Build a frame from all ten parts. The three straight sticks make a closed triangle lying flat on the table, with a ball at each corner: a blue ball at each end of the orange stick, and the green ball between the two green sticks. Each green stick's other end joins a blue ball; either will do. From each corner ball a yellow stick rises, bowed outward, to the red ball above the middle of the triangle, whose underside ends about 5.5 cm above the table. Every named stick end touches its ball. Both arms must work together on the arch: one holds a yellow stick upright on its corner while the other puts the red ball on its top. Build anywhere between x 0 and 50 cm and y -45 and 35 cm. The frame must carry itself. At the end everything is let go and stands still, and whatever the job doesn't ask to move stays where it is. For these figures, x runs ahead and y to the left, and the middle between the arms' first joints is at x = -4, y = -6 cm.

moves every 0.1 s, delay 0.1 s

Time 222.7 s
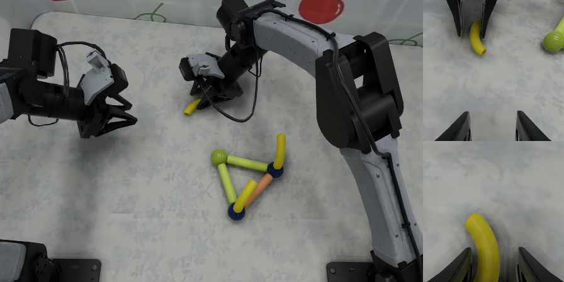C565 R489668351436571471459500591036 L459648333572566520538486408036

R497506493
R497506493497499499500
R497506493497499499500
R497505494
R498502496
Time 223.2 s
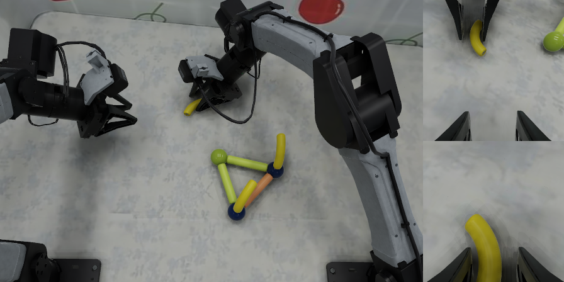C565 R489670350436571470458502591036 L459648333572566520538487408036

R500499498
hold
hold
hold
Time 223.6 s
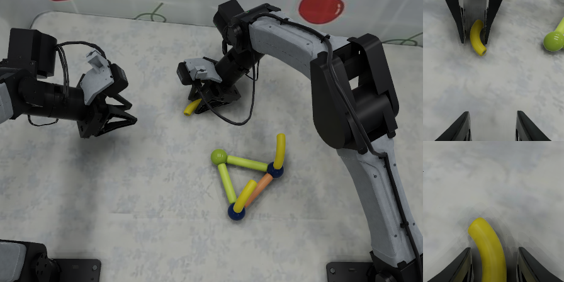C565 R488670350436571469458502591036 L459648333572566520538487408036

hold
hold
hold
hold
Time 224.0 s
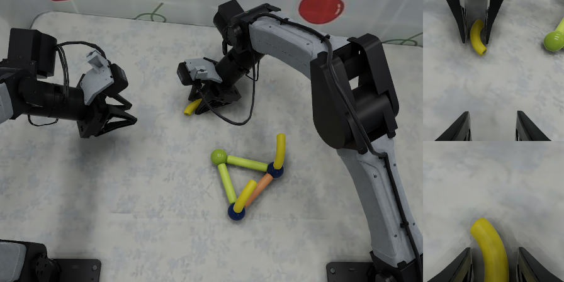C565 R488670349437571468458503591036 L459648333572566520538487408036

R500499502501500500471
R500499502501500500471
R500499502501500500486
R500499502501500500489
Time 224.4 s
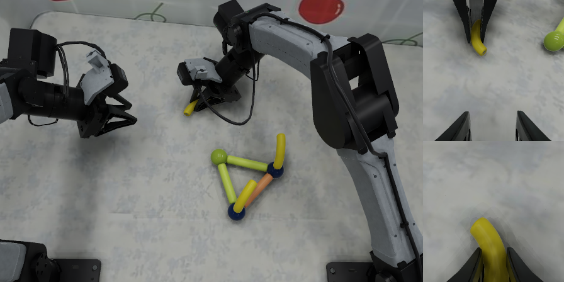C565 R488670349437571468458503591019 L459648333572566520538487408036

R500500501501500500489
R500500501501500500489
R500490500
R500480500
R501476500506501496490
R501475500512502493490
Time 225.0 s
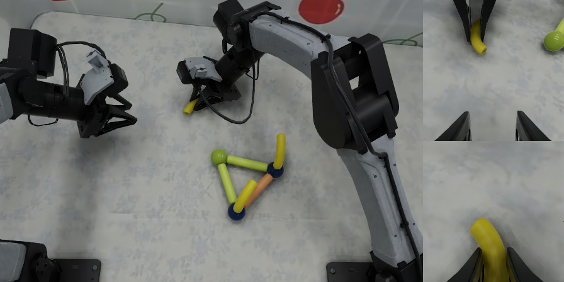C565 R488669349437571468458503591019 L459648333572566520538487408036

R503475496518503488490
R503471494523504486490
R503470495527504486490
R505473496528505486490
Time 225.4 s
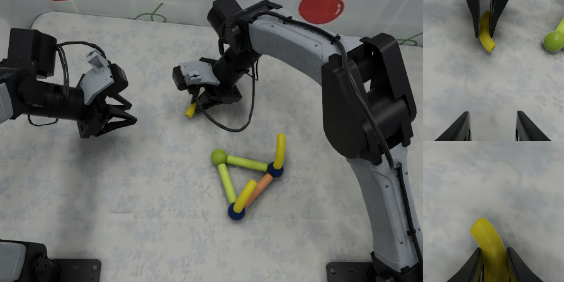C565 R490665345445581477459498591019 L459648333572566520538487408036

R508476496528506485490
R509478496529507485490
R510478494529507485490
R511476493530507486490
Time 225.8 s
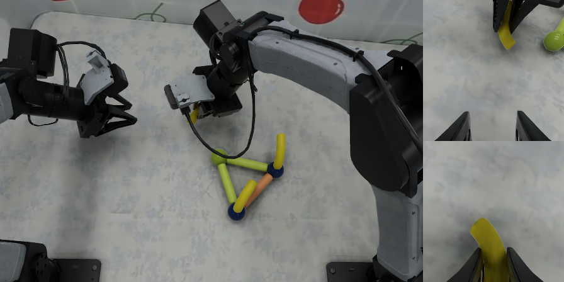C565 R492660337461592499459484590019 L459648333572566520538487408036

R512475493530508486490
R513475492530508487490
R514476492530509487490
R515477491530509487490
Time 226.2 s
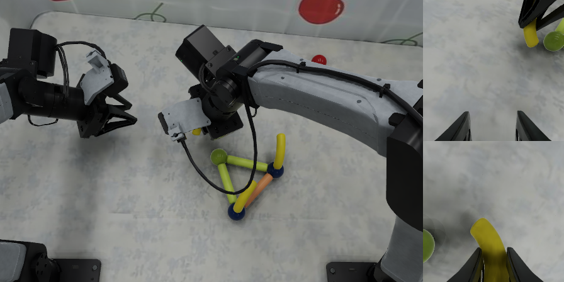C565 R495656329476595521456470585019 L459648333572566520538487408036

R515478492530509487490
R514478493531509487490
R515479494531509488490
R515479495531509488490
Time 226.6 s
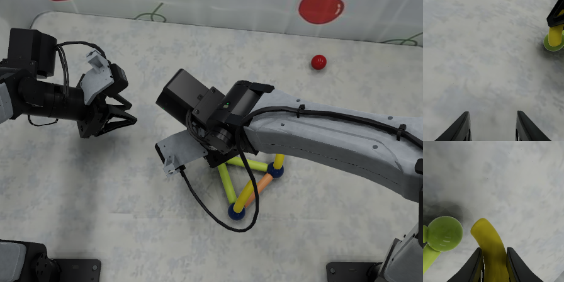C565 R497654322492590542452459577019 L459648333572566520538487408036

R513480502525508493490
R512480504525508493490
R513482503525508493490
R513484503522507494490
